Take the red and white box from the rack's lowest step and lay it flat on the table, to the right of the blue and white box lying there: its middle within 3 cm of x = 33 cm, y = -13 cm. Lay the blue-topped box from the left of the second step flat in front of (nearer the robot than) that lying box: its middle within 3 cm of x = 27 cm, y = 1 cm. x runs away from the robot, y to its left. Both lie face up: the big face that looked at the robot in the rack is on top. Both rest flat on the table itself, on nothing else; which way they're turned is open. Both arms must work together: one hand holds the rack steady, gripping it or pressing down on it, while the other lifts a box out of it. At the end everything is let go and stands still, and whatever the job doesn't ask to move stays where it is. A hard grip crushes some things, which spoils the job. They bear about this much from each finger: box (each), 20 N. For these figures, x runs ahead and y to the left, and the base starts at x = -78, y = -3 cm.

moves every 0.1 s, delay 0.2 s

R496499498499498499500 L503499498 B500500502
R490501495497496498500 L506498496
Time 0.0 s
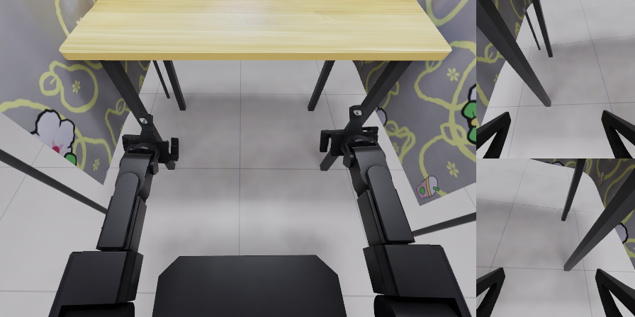C559 R579628352510552585599484498099e585606233 L439632346489554583599515502099e436606229

R482498490495491495493 L513496492500500498490
R478495487493487491493 L519495487500501497490
R477495484492485490491 L526494487499501496487
R475495483492485490495 L527491489499501497492
R475491487492485490491 L527483495501502497488
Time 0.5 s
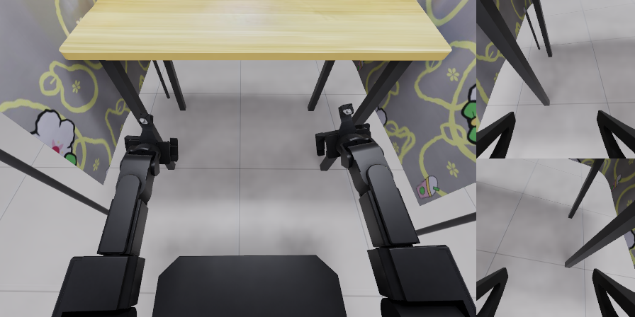C559 R570627348501560580595475517090e589605234 L442631343490556582599513504085e437607227

R474489490492484491494 L526481496501502497492
R476484497493484491491 L524481497501501497488
R476477503494485491494 L525481497500501497492
R476474505495485491491 L525480498500501497488
R475477503494484492494 L524477499502501497492
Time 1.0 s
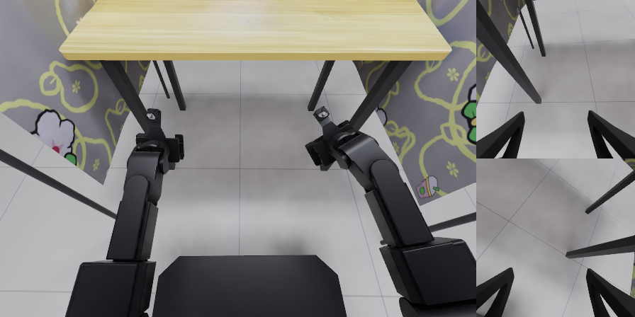C559 R559624342494573568580463547075e596601239 L451624342493557582600508503064e443608226

R477480502493484492491 L524477500502501497488
R477479503493485491494 L524477500501501497492
R477479503493485491491 L524476501501501496488
R475480503493484491494 L523473504502501497492
R477482503493485491491 L520474505503501498491e505500512
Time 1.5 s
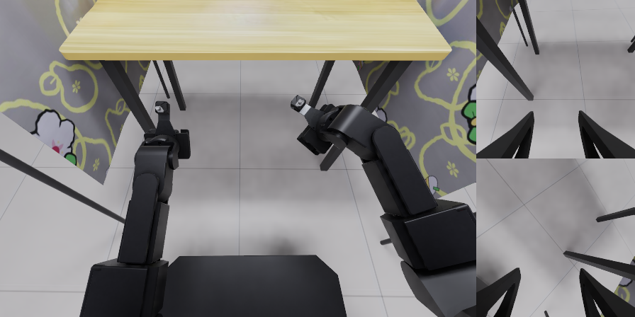C559 R547614341489584553556461573061e598595255 L460617340496560580600503503044e448609227

R476484502492485492495 L518477504503501497495e501499511
R477486502491485491492e506469545 L512485503502502499500
R475485503491485491494e522444558 L506489504
R484486503493486488491 L504492504
R497490505495490487494 L503493503
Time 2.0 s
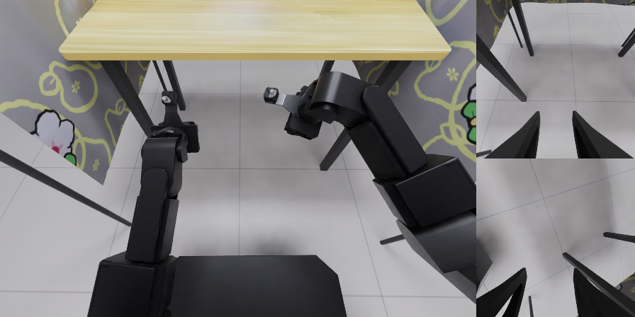C559 R532605339487592536526468591047e598583274 L465611340498559581600500503035e450609229

R490495501494491492500e503456534 L503493503e493498505
R494500500496495495500 L503493503e492498506
R497497503498497496495 L501494502
R496498501497496496495e497477516 L499497501
R493496501497496496500e496472519
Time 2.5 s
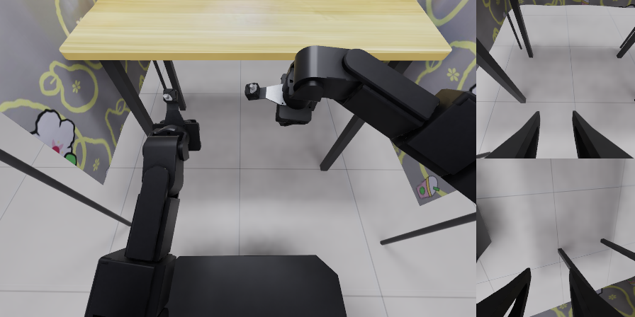C559 R530601339495595529509471595039e603562292 L467609341498558582600500502035e448609231

R497492505499496495500
R498497503497497496500
R497501500497499498500e497480511
R496498502498499498500e497474513 Le492498502
R498494503499496496500 Le493498502
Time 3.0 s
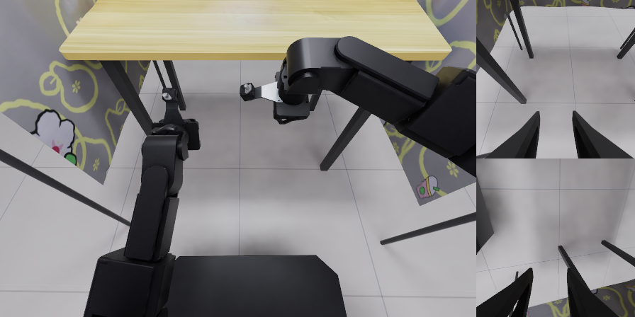C559 R527600339497597524501476597037e601554297 L466609341498558582600500502035e448609231

R498498502
R499503500e498493504
Re499494503
R501499502
R499498502
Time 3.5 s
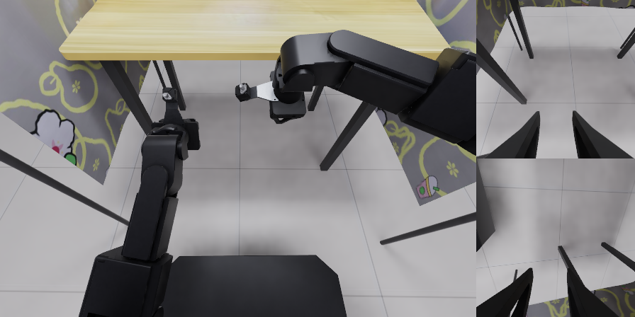C559 R526599339500597524496476597037e600548301 L466609341498557582600501502035e446608231

R499498502
R500499502
hold
hold
R500493500e500493500 L501493500e500493500
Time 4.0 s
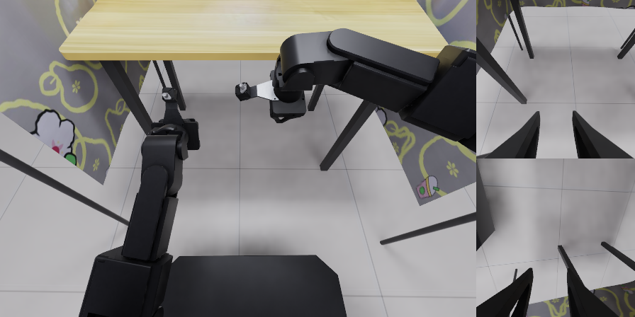C559 R526599339500597524497476597037e600546301 L466609341498558582600501502035e446608231

R500486500e500486500 L501486500e500486500
R500479500e500479500 L500479500e500479500
R500474500e500474500 L500474500e500474500
R500470500e500470500 L500469500e500470500
R500466500e500466500 L500466500e500466500
R500463500e499463500 L500461501e500462499
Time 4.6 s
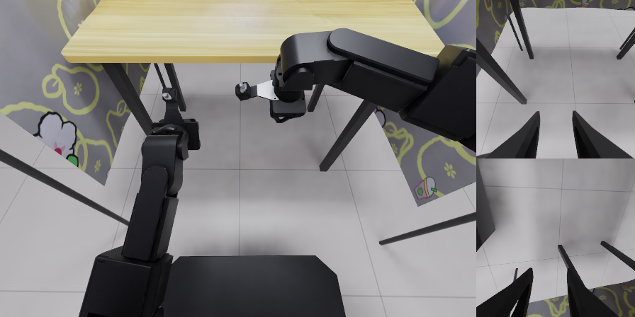C560 R529601337500597523500477597037e602549296 L469612340501558581600500499035e446611231

R499462499e499462499 L500459501e500458499
R499463498e499462498 L500460501e500454497
R500463498e499462497 L499461501e500451495
R501463498e499461495 L498461501e500447493
R501463498e499461494 L498460500e500443491
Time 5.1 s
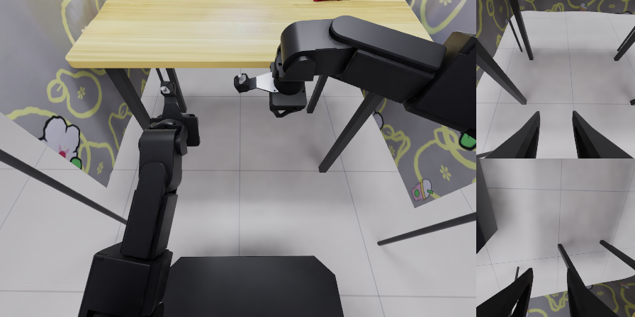C560 R525594339499597523499477597037e599543301 L467605341500558581600499501035e445609233

R501463498e498461493 L498460500e500439490
R500463497e498461492 L498460501e500436488
R501470497e498468491 L498467501e500439486
R501477498e497475491 L497474501e500442484
R501475497e497472490 L497474499e500438483
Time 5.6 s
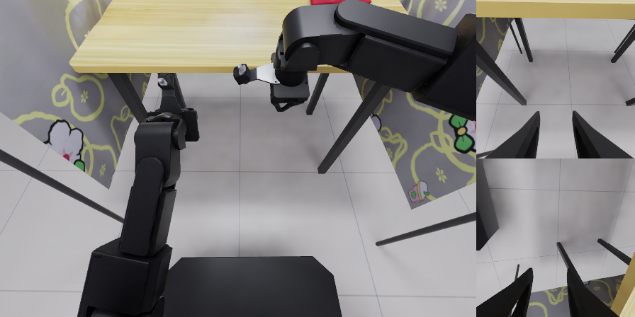C559 R523589342500597523500477597037e597538304 L465599344501558582600499500035e442608239

R501477497e497474491 L497478498e500441483
R501473498e497471491 L497474499e500437483
R501476497e497473491 L497477499e500440483
R501473498e497470490 L497472499e500436483
R501475497e497473490 L497476499e500439483
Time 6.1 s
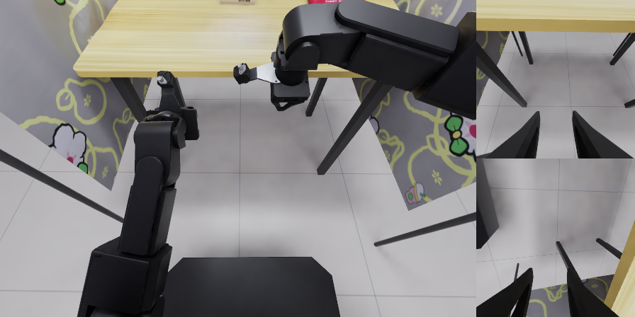C559 R522589340500597523499477597037e597538302 L464600341501558582600499500035e442608236

R501479497e497476490 L497478500e500442483
R501475497e497472490 L497474499e500438483
R501477497e497474491 L497478498e500441483
R501473498e497471491 L497473499e500437483
R501476497e497473491 L496477499e500440483
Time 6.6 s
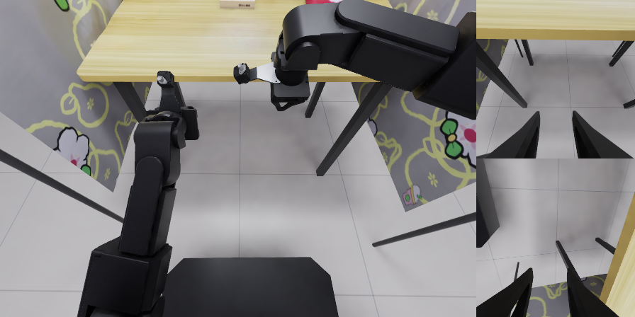C559 R525590341500597523499477597037e599539304 L467600343501557582600499500035e444609238

R501473498e497470490 L496472499e500436483
R501475497e497473490 L496475499e500439483
R501472497e497469490 L497471500e500435483
R501475497e497472490 L496474500e500438483
R501478498e497475490 L497477500e500441483
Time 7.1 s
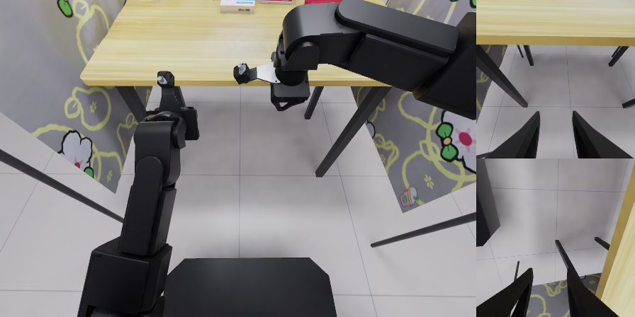C559 R522588343500597523499477597037e597537306 L464599344500558581600499501035e442607239

R501474498e497472490 L496473500e500437483
R501476498e497474491 L496477499e500440483
R501473498e497470490 L496473499e500436483
R501475498e497473491 L496476499e500439483
R501479498e497477490 L496478500e500442483
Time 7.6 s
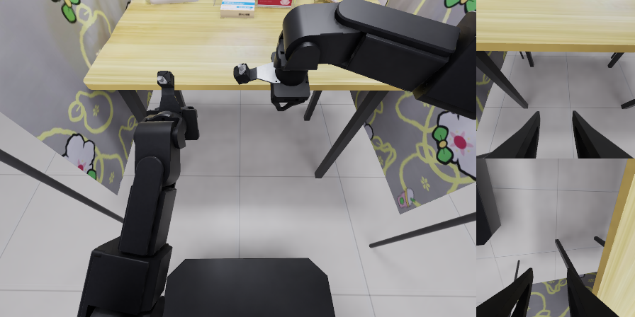C560 R523591339500597523500477597037e597540301 L465602341501558582600499499035e441610236

R501475497e497473490 L496475499e500438483
R501477497e497475491 L496479498e500441483
R501474498e497471491 L496474499e500437483
R501477497e497474491 L496478499e500440483
R501473498e497470491 L496473499e500436483
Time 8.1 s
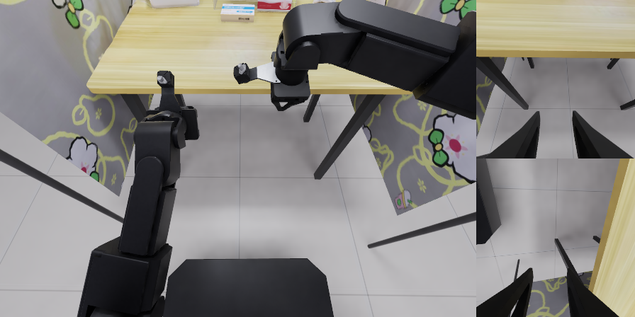C559 R523591339500597523499477597037e597540302 L465602340500558582600499501035e442610235

R501475497e497473491 L496476499e500439483
R501479498e497477490 L496479500e500442483
R501475497e497473490 L496475499e500438483
R500477497e497475491 L496479498e500441483
R501474498e497471491 L496474499e500437483
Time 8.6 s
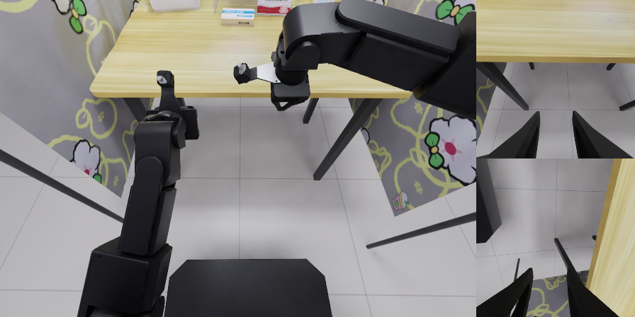C560 R524590340499597523499477597037e599539303 L466601342500557582600499501035e444609236

R501477497e497474491 L496478499e500440483
R501473498e497470491 L496473499e500436483
R501476497e497473491 L496476499e500439483
R501473497e497470490 L496472499e500435483
R501475497e497473490 L496474499e500438483
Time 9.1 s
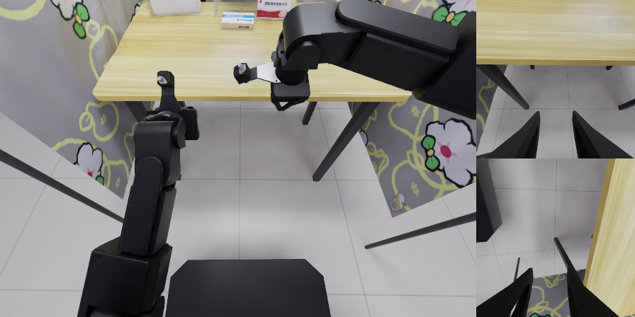C560 R523589339500597523499477597037e598538302 L465600340500558582600499501035e443608235

R501479497e497476490 L496477500e500441483
R501475497e497472490 L496474500e500437483
R501477497e497474491 L496478499e500440483
R501473498e497470491 L496473499e500436483
R501476497e497473491 L496477499e500439483
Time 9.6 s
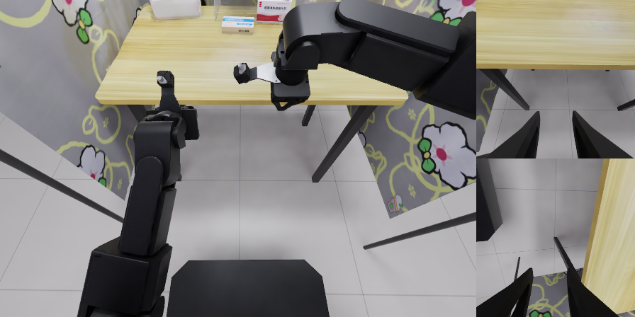C560 R524589340500597523499477597037e599538303 L466599341500557582600499500035e444608236

R501479498e497477490 L496479500e500442483
R501475497e497473490 L496475499e500438483
R501478497e497475491 L496479498e500441483
R501474498e497471491 L496475499e500437483
R501476497e497473491 L496478499e500440483
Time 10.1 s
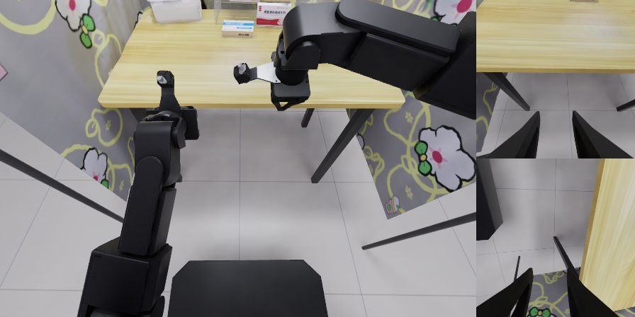C560 R524592343500597523500477597037e598541305 L466603345501557582600499500035e442612240

R501473498e497470491 L496473499e500436483
R501476497e497473491 L496477499e500439483
R501479498e497477490 L496479500e500442483
R501482497e497480490 L496482499e500445483
R501485497e497481491 L496486498e500448483
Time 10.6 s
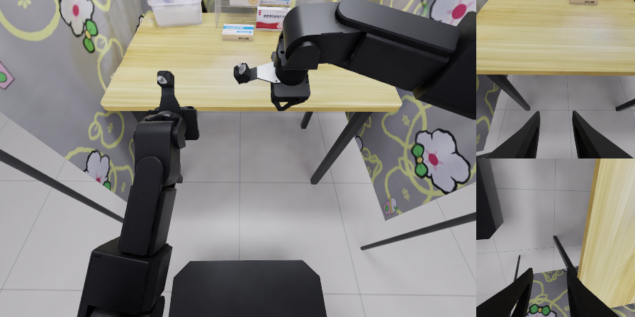C560 R525588341500597523499477597037e600537303 L467598342501557582600499500035e445607237

R500487496e497483491 L496488498e500451484
R500486497e497483492 L496491497e500454484
R500485498e497483493 L496493496e500457484
R501484500e497482494 L497490497e500460486
R500484500e497482494 L498486499e501462490
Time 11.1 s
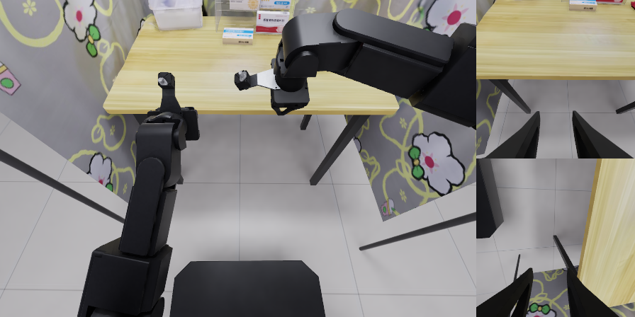C560 R527592339500597523498477597037e601541302 L468602342500556583600499500035e446608235

R500484500e497482495 L499484500e501465492
R500484500e498482496 L499485500e501468493
R500484500e498483497 L499485499e501471494
R499483500e498483498 L499484500e501474495
R498483499e498483499 L499483500e501477497
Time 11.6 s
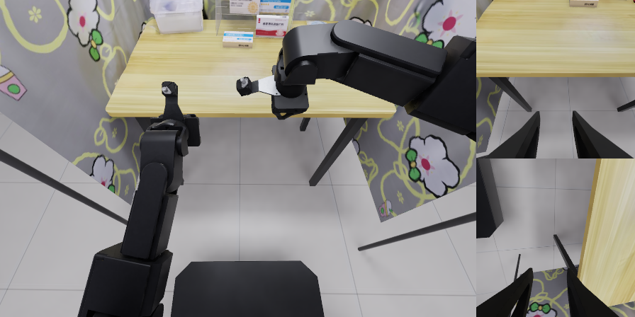C560 R525597342501597523499477597037e599545303 L465607344500557582600500500035e443608236

R498483499e498484499 L499483500e501479498
R499485500e499485499 L500484500e501482498
R499488500e499488499 L500487501e501485498
R499491500e499490500 L500490501e501488499
R500494500e499493500 L500493500e501491499
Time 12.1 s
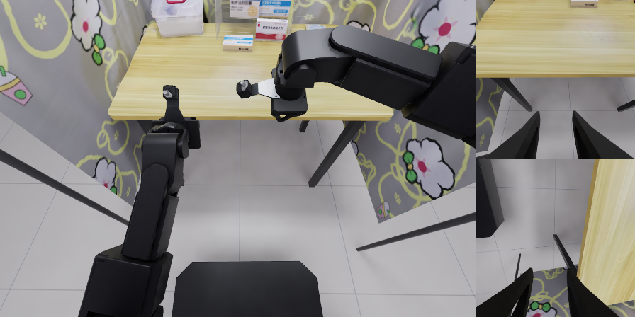C559 R524598338500597523499477597037e598546299 L465608340500557582600500500035e442609231

R500497500 L500495500
L500497501
L500498501
L500498501
L500498501
L500498501
L500498501
hold
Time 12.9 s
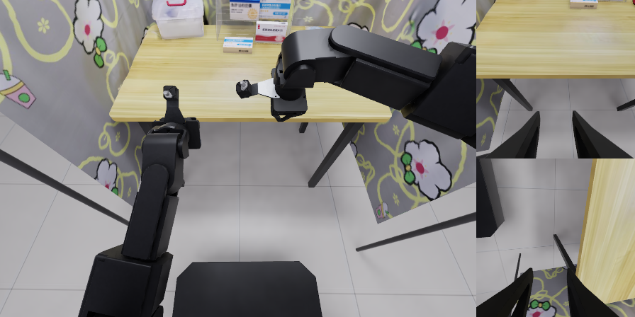C559 R524598338500597523499477597037e598547299 L465609340499557582600500500035e442609231

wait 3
B505500499
B510501498
B515501498
B519502499
B520502499
B521503498
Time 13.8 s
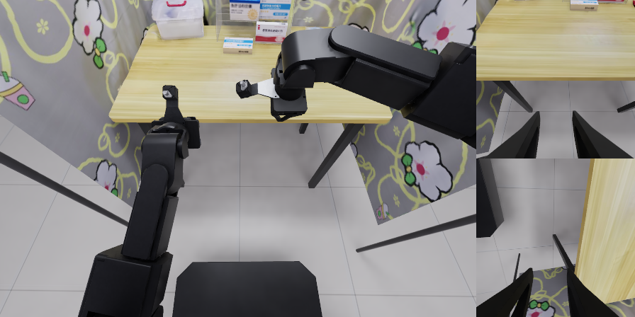C559 R527600341500597523500477597037e600548301 L467610344500557582600500499035e444610235

B521503498
B521503498
B520503498
B520503498
B520503498
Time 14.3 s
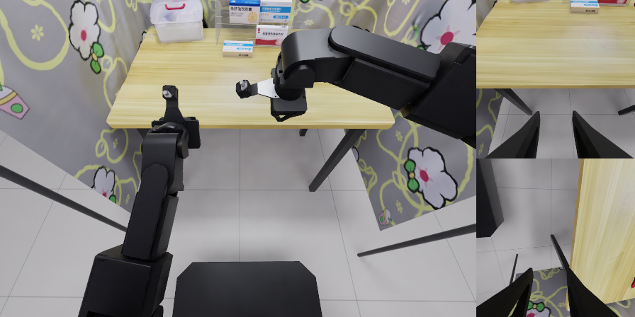C559 R521600340500597523500477597037e594549300 L461610343500557582600500500035e439611234

B520503498
B520503498
B520503498
B521503498
B521502498
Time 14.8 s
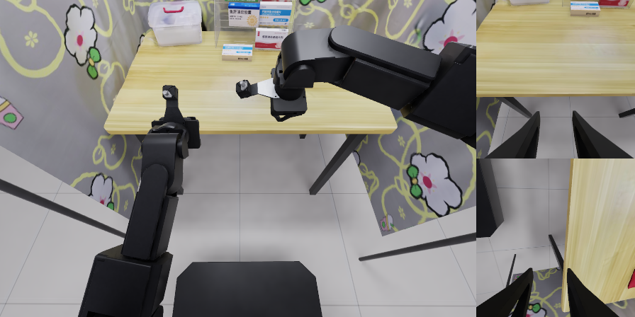C559 R524600342500597523500477597037e598548302 L465610344500557582600500500035e442610235

B521502498
B521502498
B520503498
B520503498
B520503498
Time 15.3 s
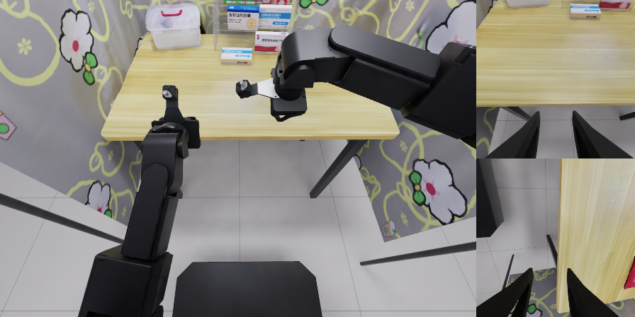C560 R525600340500597523499477597037e598548301 L465610342499557582600500500035e443610233

B520503498
B520503498
B520503498
B520503498
B521503498
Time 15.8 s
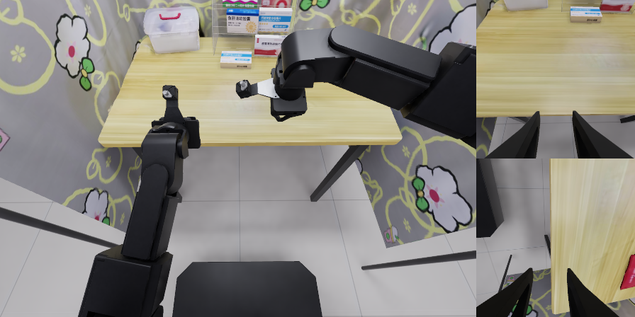C559 R526601342500597523499477597037e599549303 L466611344499557582600500501035e444611235

B521503498
B521503497
B521503497
B520503498
B520503498
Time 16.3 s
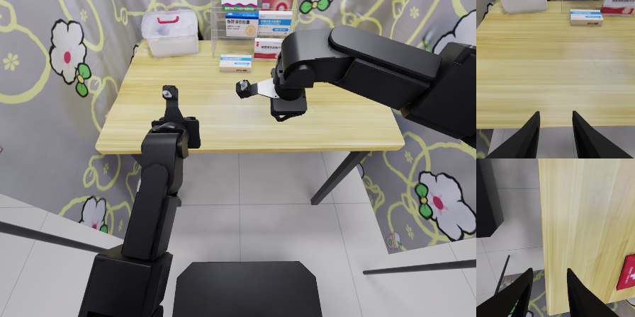C559 R524599338500597523499477597037e598547299 L465609339499557582600500501035e443610230

B520503498
B520502498
B520502498
B520502498
B520503498
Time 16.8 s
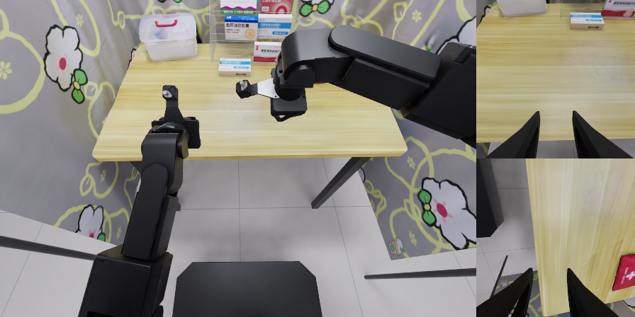C560 R525601340500597523499477597037e598549301 L465611342499557582600500501035e443611233

B521503498
B521503498
B521503498
B521503498
B520503498
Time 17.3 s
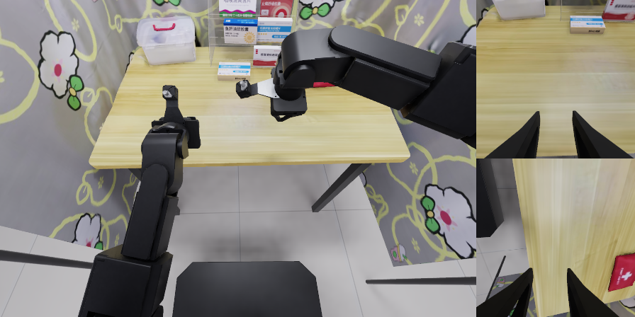C559 R523597339500597523499477597037e597545299 L463607341500557582600500500035e441608232

B520503498
B520503498
B520503498
B520503498
B520503498
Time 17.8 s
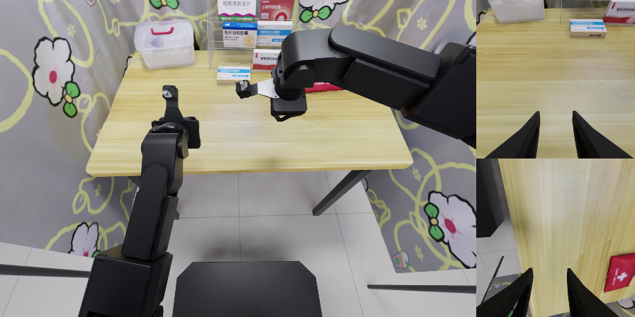C559 R524596339500597523499477597037e598545299 L464606341500557582600500500035e442607232

B520503498
B521503498
B521503498
B521503498
B521503497
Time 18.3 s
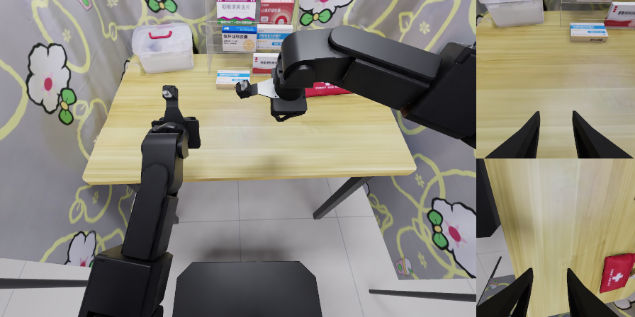C559 R527601339500597523499477597037e600549300 L467611340499557582600500501035e445611231

B520502498
B520502498
B520502498
B520503498
B520503498
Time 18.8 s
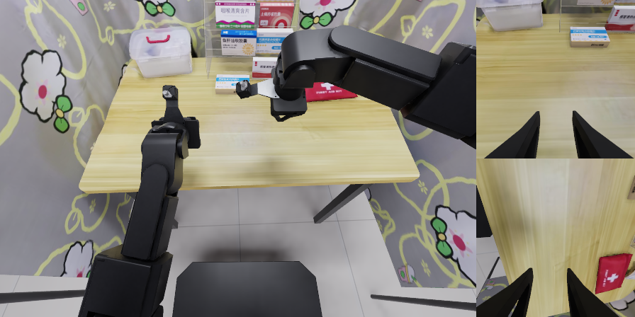C558 R524598345500597523498477597037e598546306 L464608346499557582600500502035e444608237

B520503498
B520503498
B520503498
B521503498
B521503497
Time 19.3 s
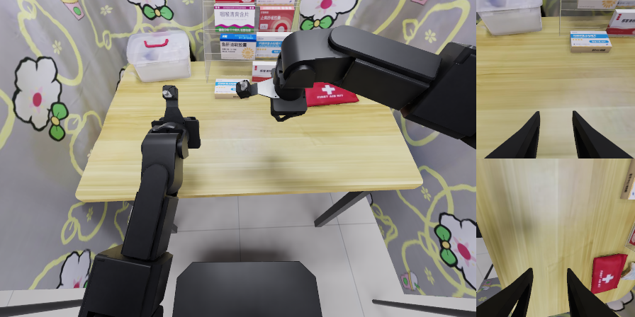C560 R527600339500597523500477597037e600548300 L467610342500557582600500500035e444610233

B521503498
B520503498
B520503498
B520503498
B520503498
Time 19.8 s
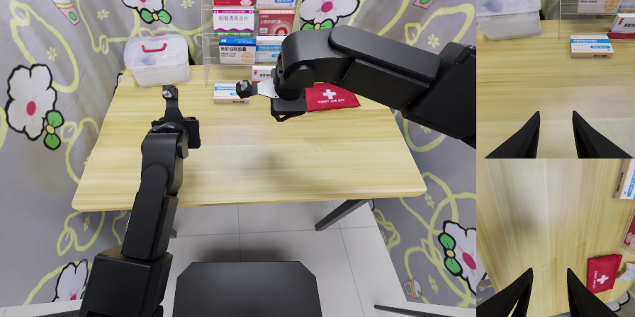C559 R524595341500597523497477597037e598544303 L465605342498557582600500502035e444606233

B520503498
B520503498
B520503498
B521503498
B521502498
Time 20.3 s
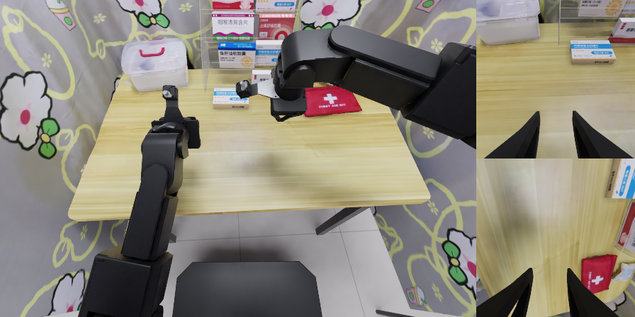C560 R524599341500597523499477597037e598548302 L464609343499557582600500501035e443610234

B521502498
B521503498
B520503498
B520503498
B520503498
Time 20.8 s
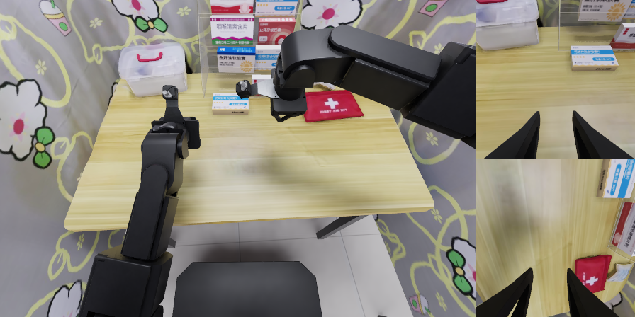C560 R530599337500597523500477597037e603547298 L470609340500557582600500500035e447610231

B520503498
B520503497
B520503497
B520503498
B521502498
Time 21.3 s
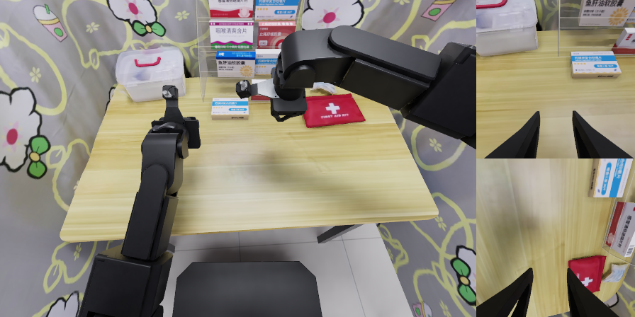C559 R528597341500597523499477597037e601546302 L468607343500557582600500500035e446608234

B521502498
B521503498
B520503498
B520503498
B520503498
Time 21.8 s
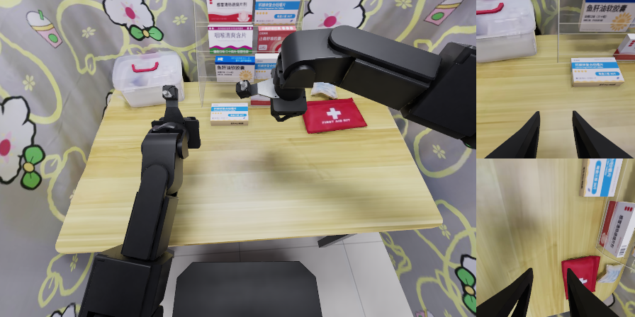C560 R524600339500597523499477597037e598548300 L465610341499557582600500501035e443610232

B520503498
B520503498
B520503498
B520503498
B521502498
